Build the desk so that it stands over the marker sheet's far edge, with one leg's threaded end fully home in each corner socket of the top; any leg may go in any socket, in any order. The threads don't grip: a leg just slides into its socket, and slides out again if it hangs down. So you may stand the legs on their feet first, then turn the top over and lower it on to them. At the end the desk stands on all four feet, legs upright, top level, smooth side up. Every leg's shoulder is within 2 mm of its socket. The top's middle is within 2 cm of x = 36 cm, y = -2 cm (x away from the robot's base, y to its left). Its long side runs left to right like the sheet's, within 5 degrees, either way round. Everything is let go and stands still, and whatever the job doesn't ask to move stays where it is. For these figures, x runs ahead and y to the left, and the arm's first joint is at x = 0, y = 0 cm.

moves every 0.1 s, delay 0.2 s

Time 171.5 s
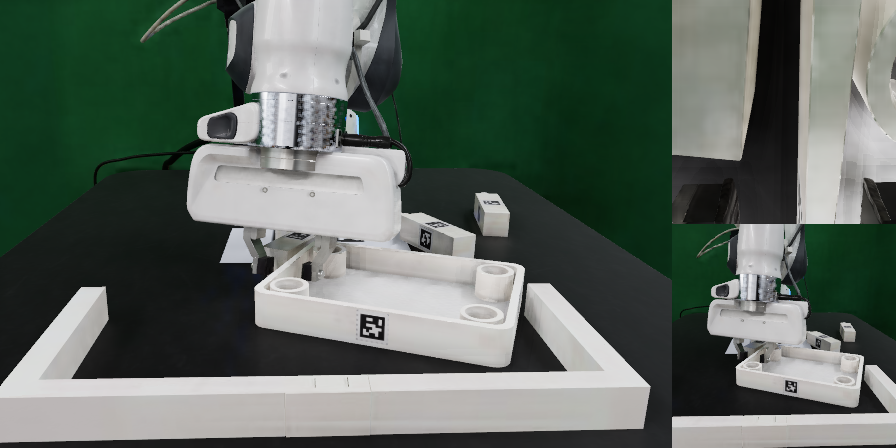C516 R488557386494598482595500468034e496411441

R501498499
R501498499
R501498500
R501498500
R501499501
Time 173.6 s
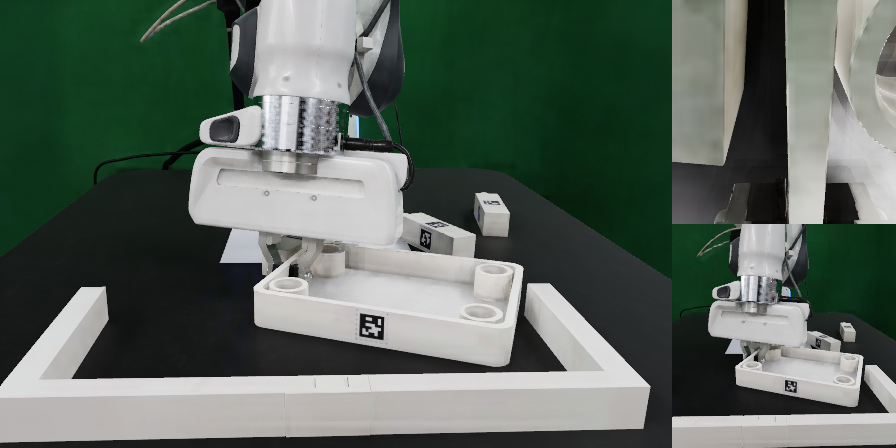C516 R489557386493598480595500468006e497412440

R500496501
R500493501
R499491494500497500494
R498489488500493500494
R497489482500491499494
R496491478501490499494
R495493474501489499494
R494495472500489500494
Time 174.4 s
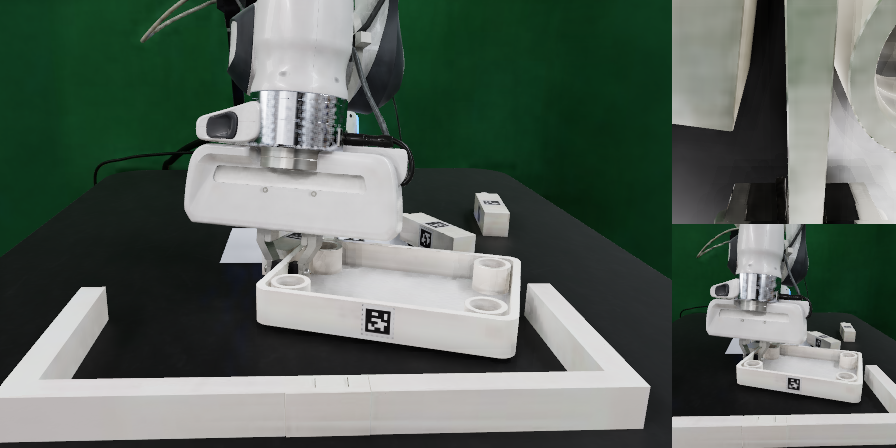C516 R489555384495598480597500475006e495411441

R495497471500489500494
R496498471500489500494
R497500471500488500494
R496502471500488500494
R495504471500488500494
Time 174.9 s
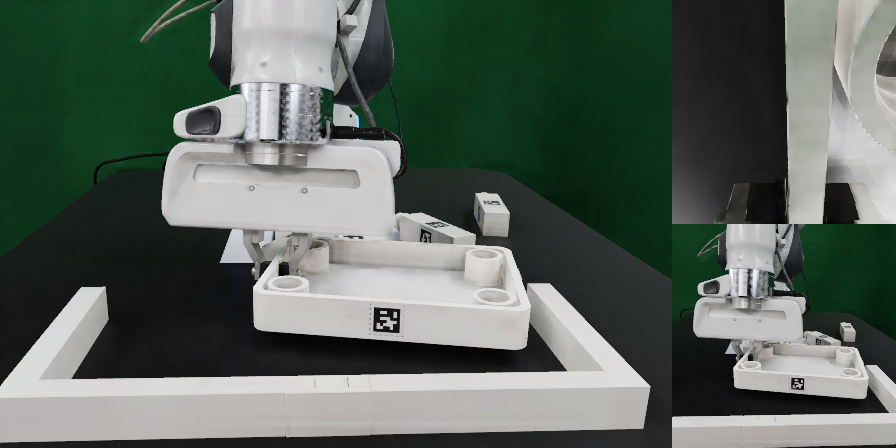C516 R487553376498598479599500490006e487411441

R495506471500489500494
R496508470501489500494
R496509470501489500494
R497509469500489500494
R496508469500489500494
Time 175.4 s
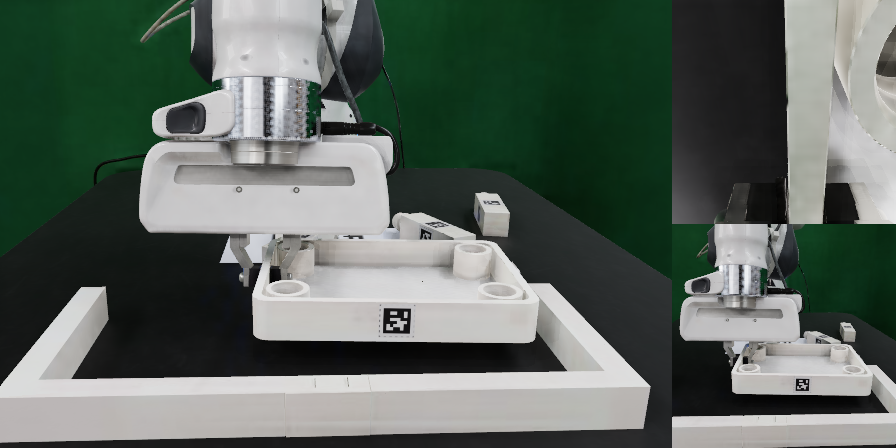C516 R485552369501598479600500504006e481413440

R497510475500492500494
R498512481500495500494
R500513487
R501514490
R501513491
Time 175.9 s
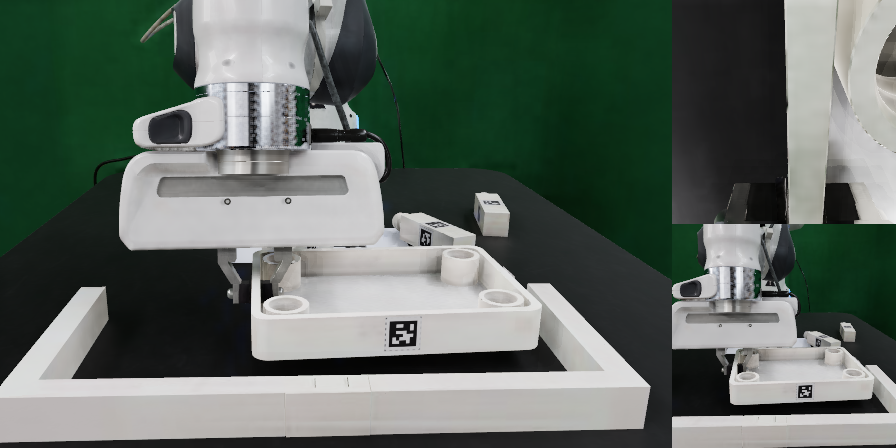C516 R484553364502598479599500512006e477415438

R501512490
R500509490
R500508490
R500507490
R500506490
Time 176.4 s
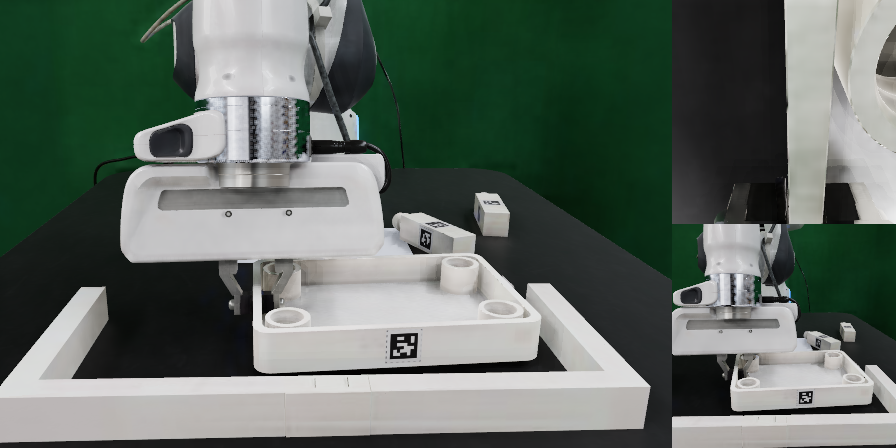C516 R484555364502598480599500512006e477417437

R500506490
R500506492
R500506494
R499504497
hold
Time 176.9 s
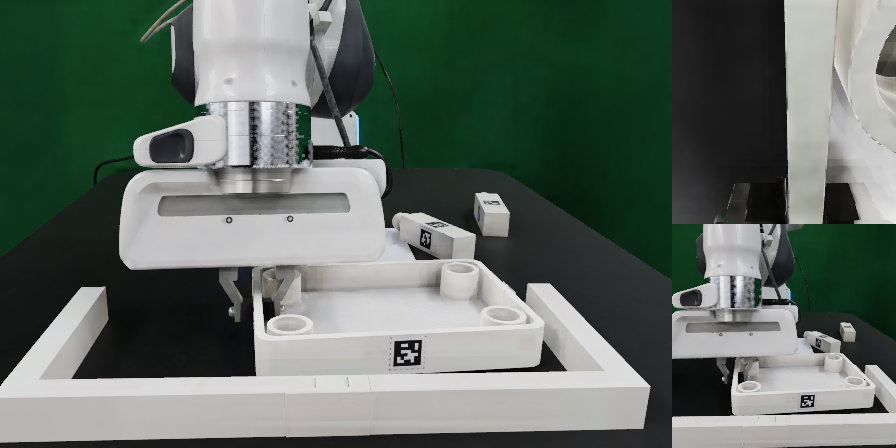C516 R485556362502598479599501514006e477418436

hold
hold
hold
hold
hold
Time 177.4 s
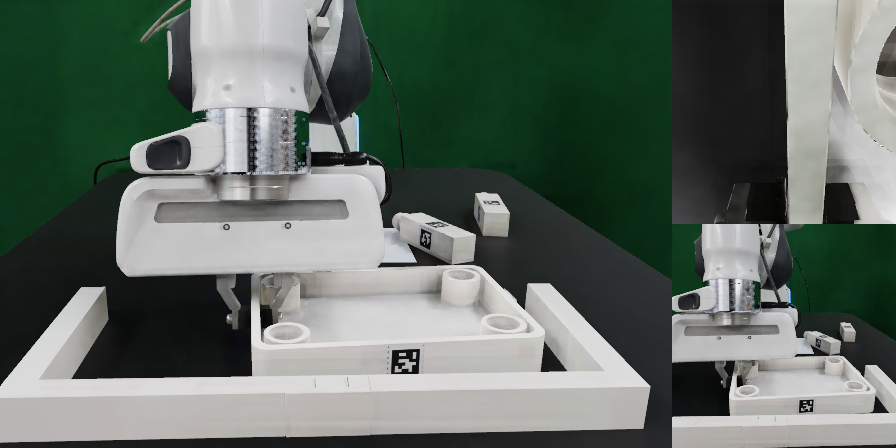C516 R484557361502598479599500513006e476419435

hold
hold
hold
hold
R501500502500500500528
R501500502500500500528
R501500502500500500520
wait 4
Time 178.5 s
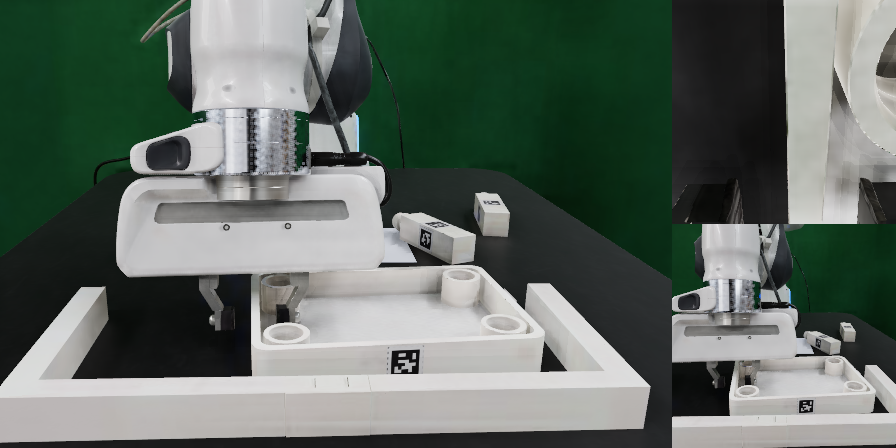C516 R484557362502598479599500513033e476419436

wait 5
R500484500
R500470500
R502461517500505498500
R504457535501509497500
R505469559499516495507
R507483575497521493507
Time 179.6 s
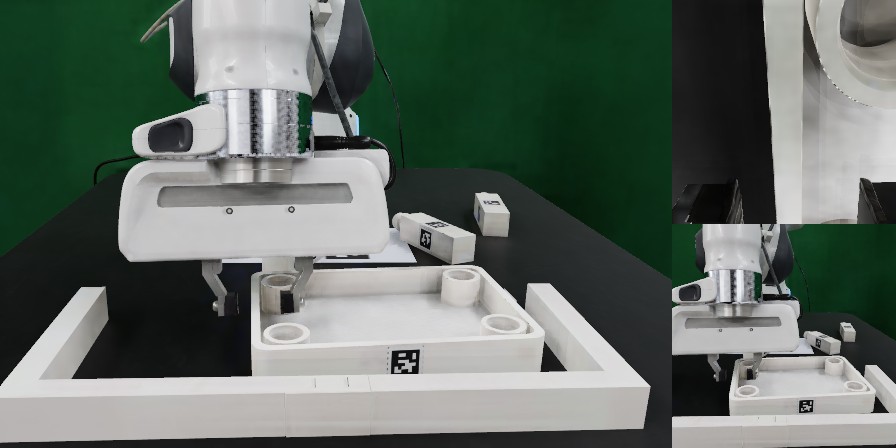C516 R485551362504597477599499510033e477415438

R510489584499524495507
R512492587502526499500
R514482582508525503505
R517470577511524505500
R518463566515521502506
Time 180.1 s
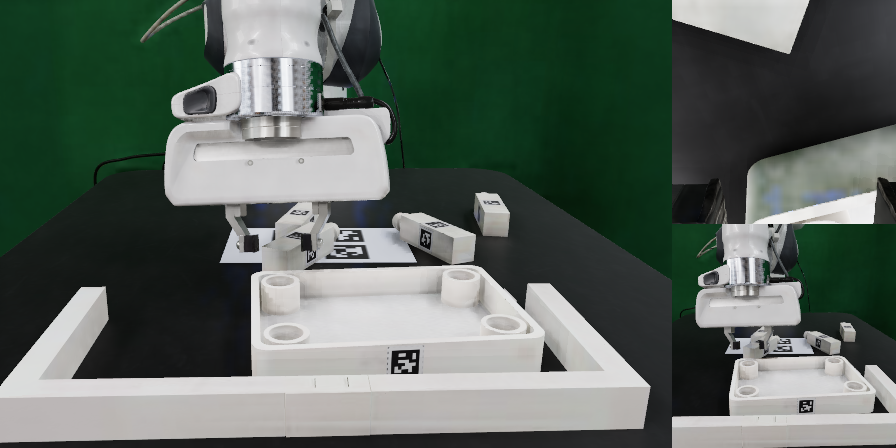C516 R489549393500598479598495479044e486404451

R516460560519519498500
R512478550514516496500
R506497541508514497500
R502514529501510499500
R501526519497506501500
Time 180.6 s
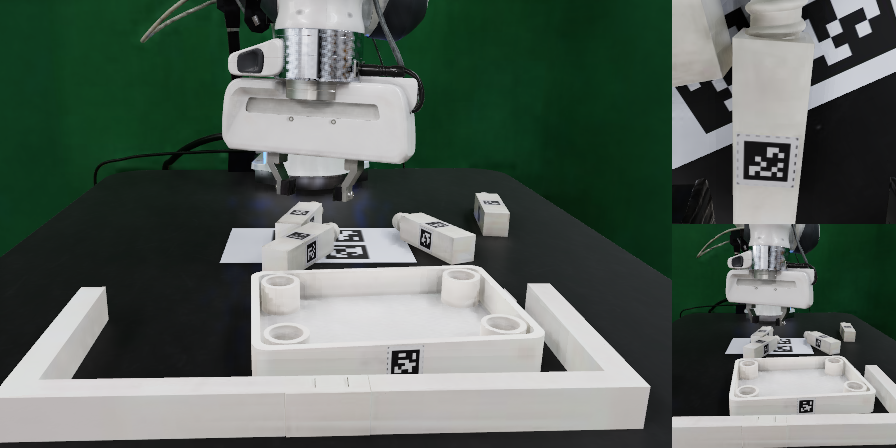C516 R494541411498600495592500460049e494396463

R501523507497503501500
R500518501498502502500
R499511497
R498505494
R499502492
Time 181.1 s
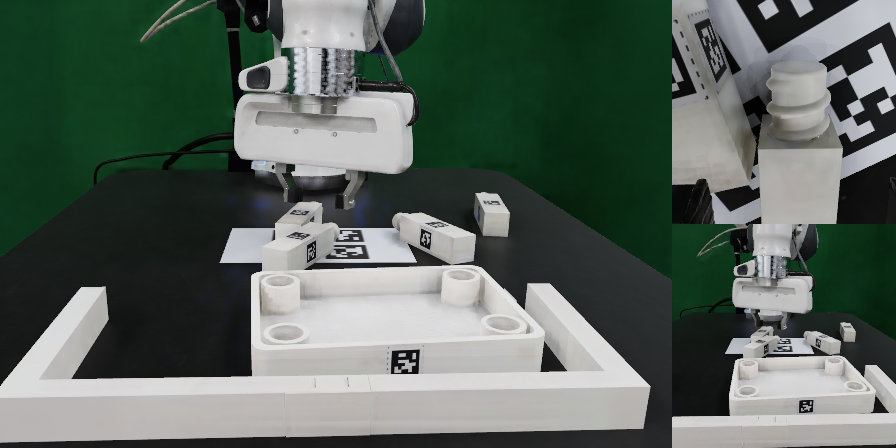C516 R495547418497600493590500456049e496397460

R498501492
R499501493
R499502495
R499502498
R498503499
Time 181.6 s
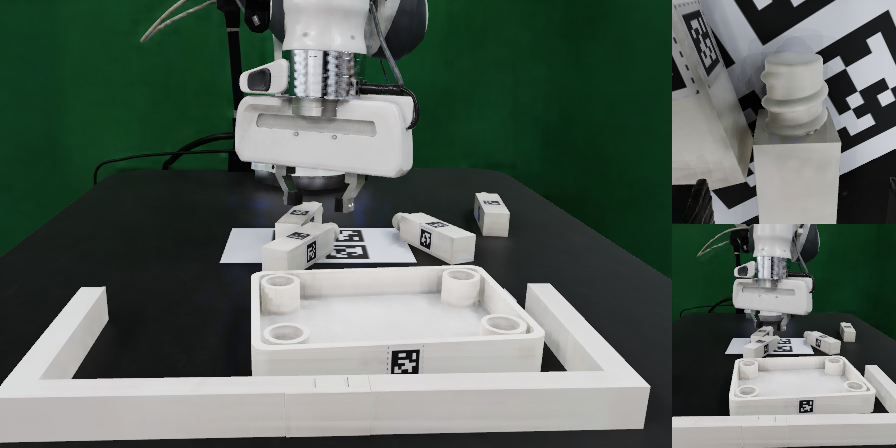C516 R495547416496600492589499454049e497398459

R498502500
hold
hold
hold
hold
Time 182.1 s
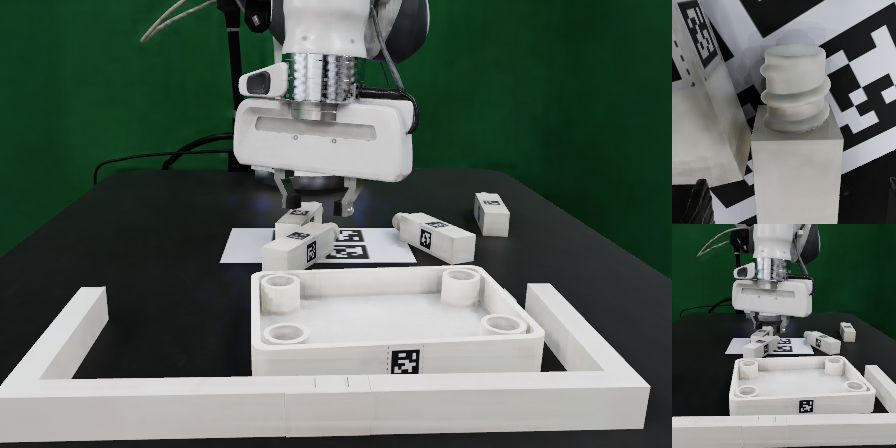C516 R495548416496600492589500455049e498399457

hold
R500504501499500500494
R499508501498500501494
R499515500497500502500
R499521500495500503500
R500523499495500503500
R500524499495499503500
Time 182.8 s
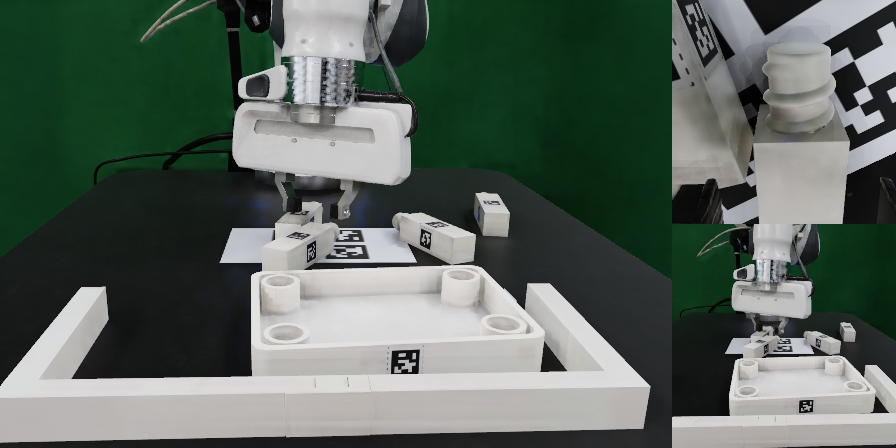C516 R494550416495599490589500455044e498400456

R500520498496500502500
R500500500500500500500
R500500500
R501495503
R501495503
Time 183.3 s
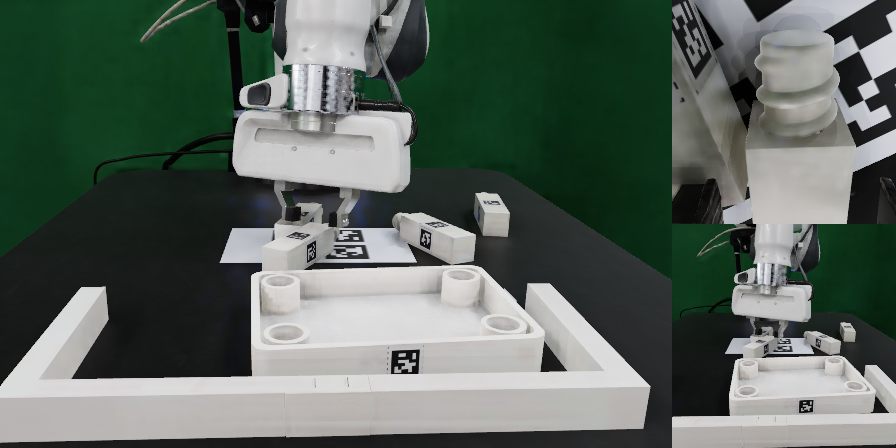C516 R494551415494599486589499455044e501402452

R501495503e499494508
R501495503
R501495503
R502495503
R502495503
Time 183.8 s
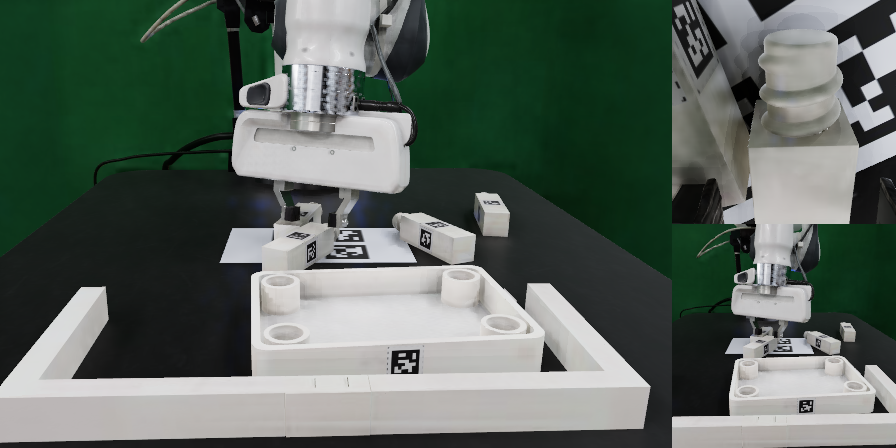C516 R494551415494599486589500455044e501402453

R502495502
R503495501
R502495501
R502497501
R501498502
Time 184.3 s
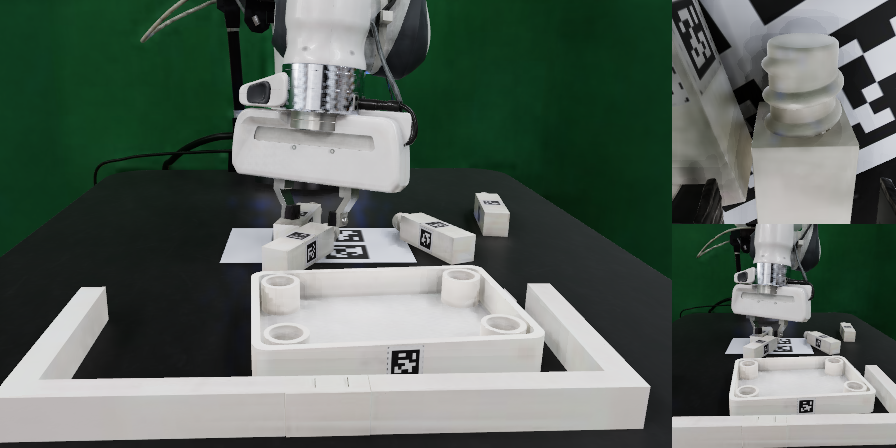C516 R494550415494599488589500455044e501401454

R500500503
R500500504
R500500503
hold
hold
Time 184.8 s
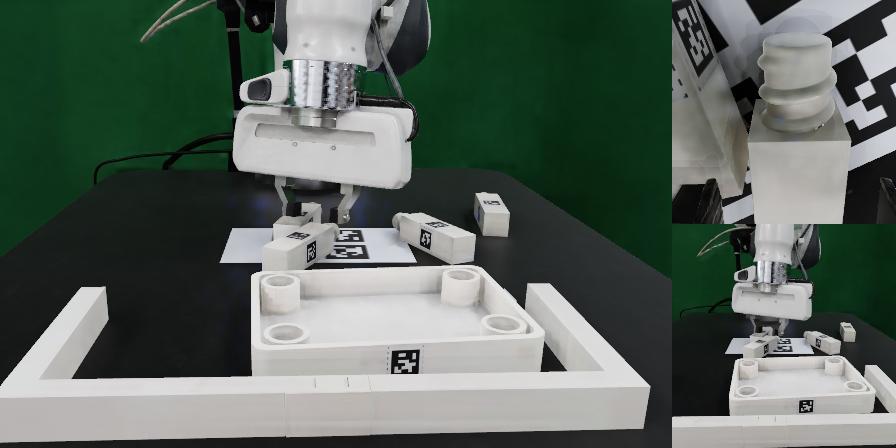C516 R494550415494599488589500455044e500401454

hold
hold
R500495499498501500500
R499491498
R497490494496500502500
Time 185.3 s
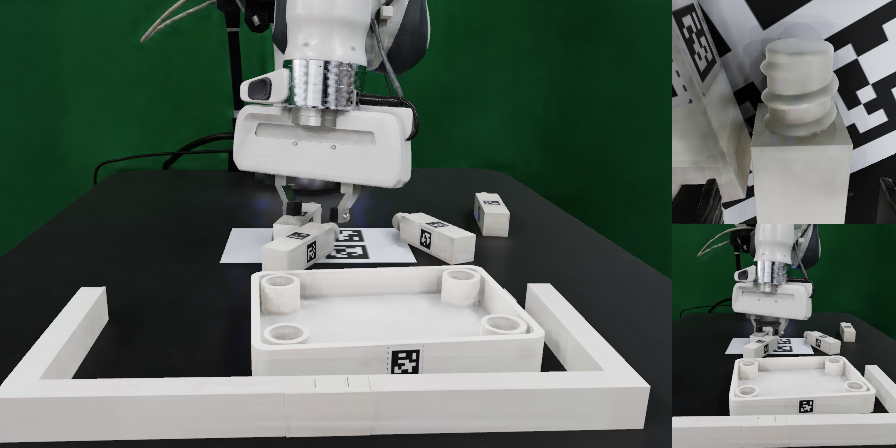C516 R494550415494599488589500455044e500400455

R496491491495500503500
R496494491495500504500
R496497492495500504500
R496500495497499504500
R496501497498499503500
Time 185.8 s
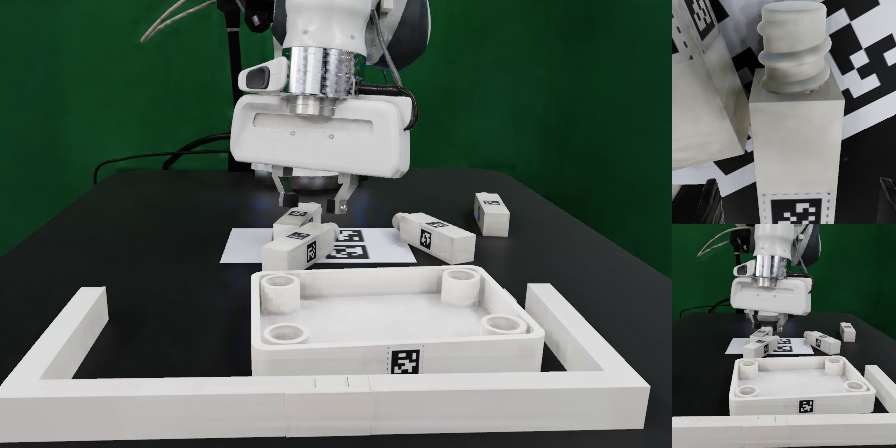C516 R494546413492598483589499454044e502399457

R495502498499499503500
R494503498
R494503498
R496503498
R497504498
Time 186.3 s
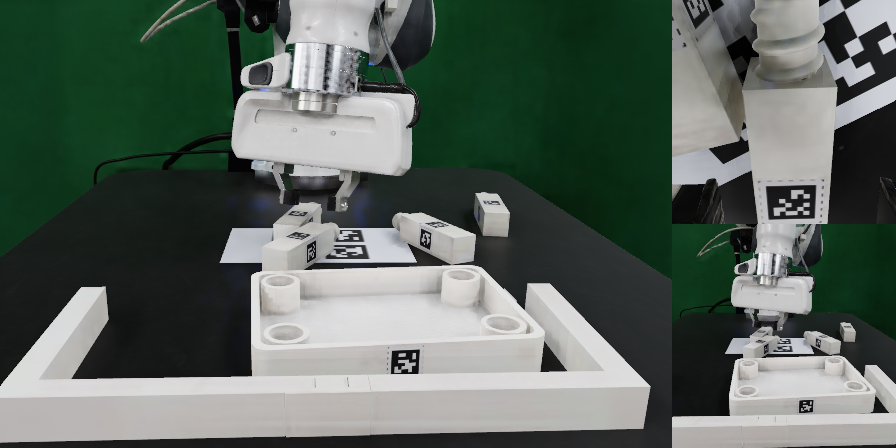C516 R493546412491598482589500454044e504399458

R498504499
R499504499
R499503499
R500502498
R500501497
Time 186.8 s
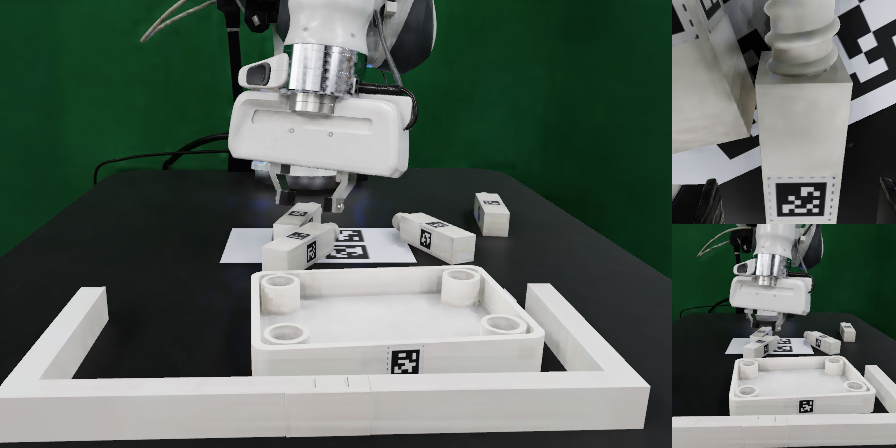C516 R492547413489598482589501455044e504400457

R500500496
R501500496
R500500497
hold
hold
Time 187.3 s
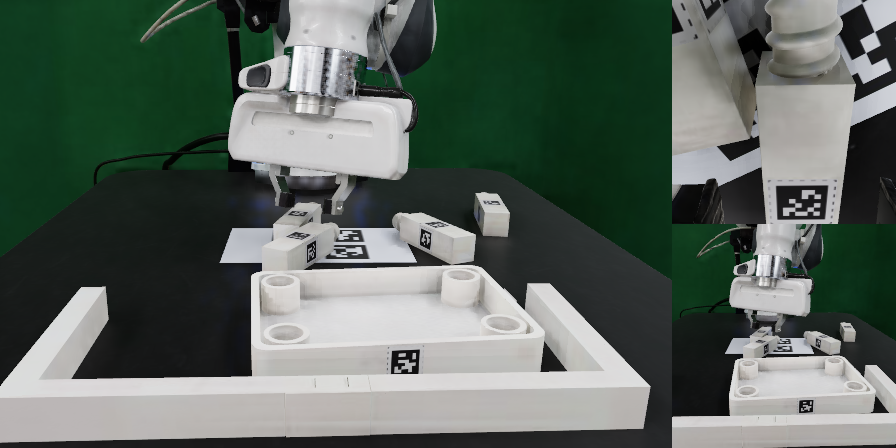C516 R492547412489598481589501455044e505401456

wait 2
R499507498500500499500
R498513496
R498519495
R498523494499500499500
R500524495
R502524495
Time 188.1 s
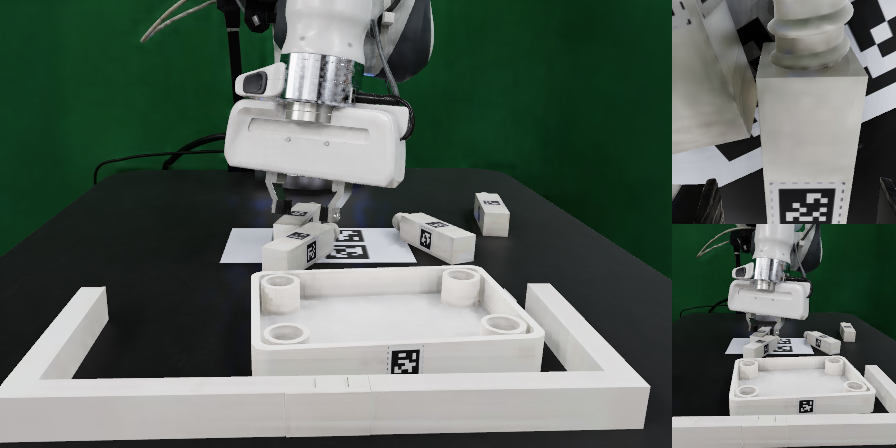C516 R491550411489598481589502455044e505403452

R503519496
R504514497
R505508498
R505504499499500497500
R506501500499500497500
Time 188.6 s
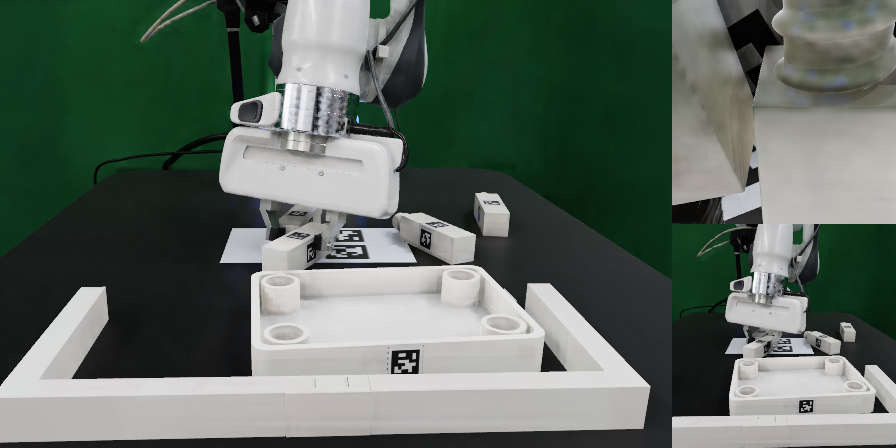C516 R490557410488597481589503455044e506409445

R506500501499500497500
R506499501499500497500
R506499501499500497500
R504499501
R502499502
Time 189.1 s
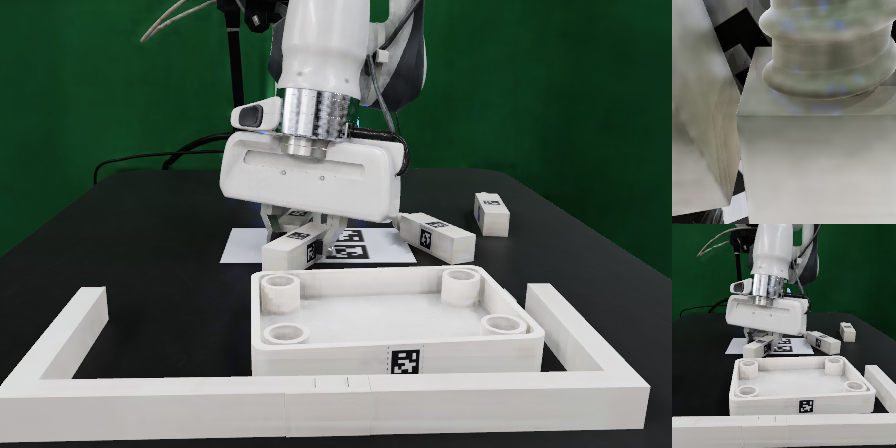C516 R491557409489598481589501455044e505410444

R501499502
R501499502
R501499502
R500499502
R500499502
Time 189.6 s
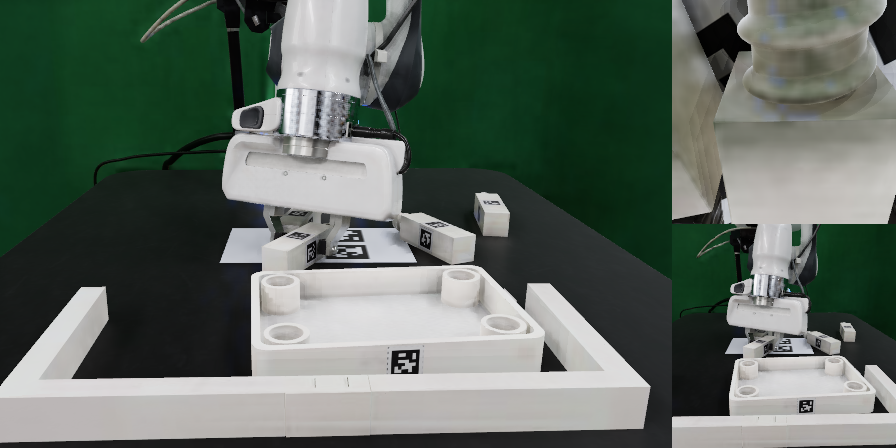C516 R491557409490598480589500455044e504410444

R500499502
R500499502
R500499502
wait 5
R500499500500500500474
R500499500500500500474
R500499500500500500486
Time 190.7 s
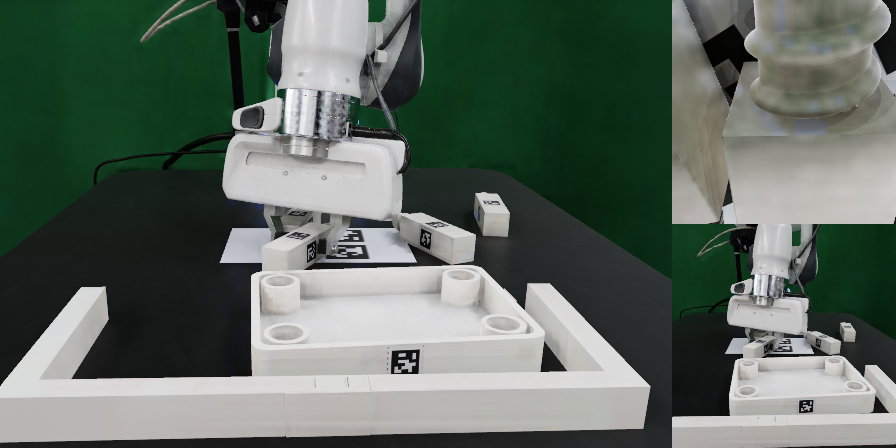C516 R491557410490598481589500455031e504410444

R500499500500500500489
R500499500500500500489
R500499500500500500489
R500490500
R500481500
R500471500
R499463501502499500490
R499460501509497498490
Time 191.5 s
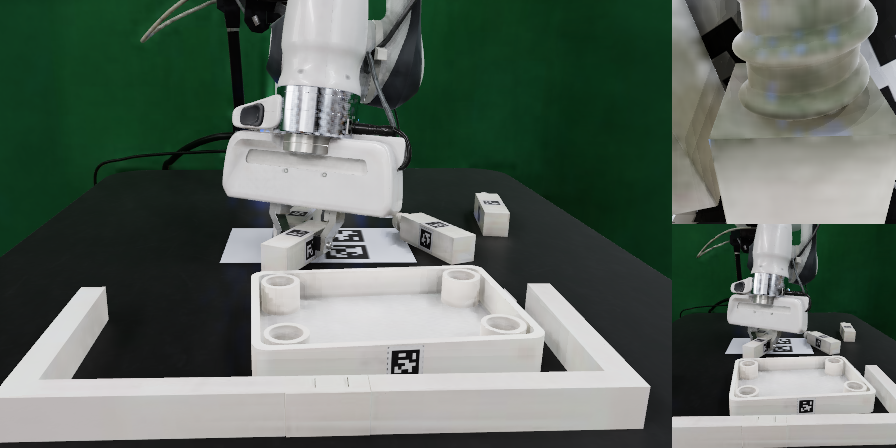C516 R491555409490597480589499455030e503407447

R498460501514494496490
R496469499519492494490
R494477496522491493490
R491487492523490493490
R490495487524490494490
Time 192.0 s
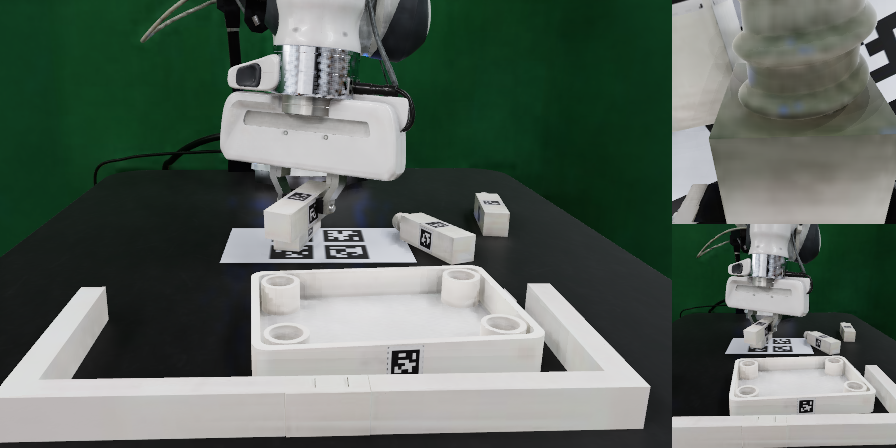C516 R491544411496600500592504461030e497397460

R492501485525490494490
R496504485525490493490
R498505484526491493490
R498508483527492492490
R497508482527492492490
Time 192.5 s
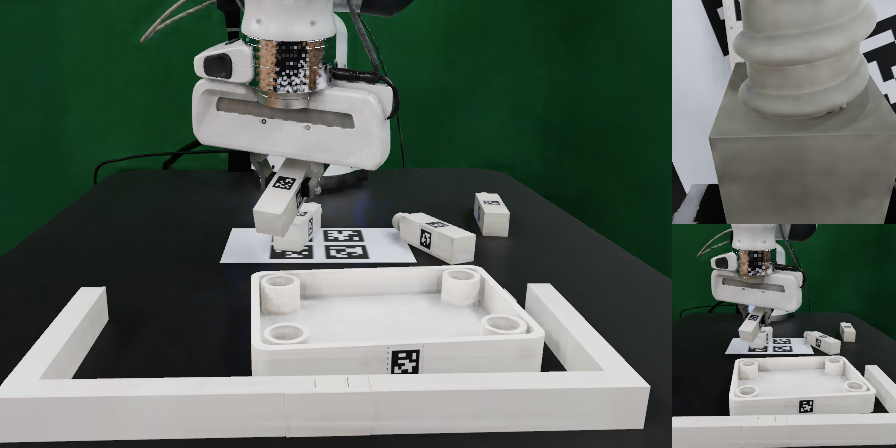C516 R487540411499595530596509474030e491396461

R497507480527493492490
R495502477528493492490
R494497475528493492490
R490489469528493492490
R485484465527492492490
